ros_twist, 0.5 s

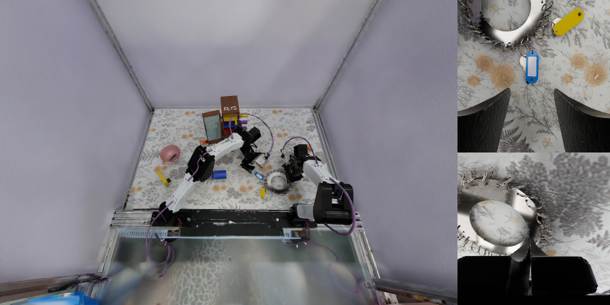R 198 -302 26, 19 14 -97, 29 -95 -9, 0. L 260 -123 51, -49 -51 -70, -71 70 -1, 65. Camera -173 -1 957, 51 2 -86, 1 -100 -2

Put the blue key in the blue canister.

right_twist: {linear: {x: 0.000, y: 0.000, z: 0.000}, angular: {x: 0.00, y: 0.00, z: 0.00}}
right_gripper: {position: 0.000}
left_twist: {linear: {x: -0.003, y: -0.001, z: -0.001}, angular: {x: 0.00, y: 0.00, z: 0.00}}
left_gripper: {position: 0.066}
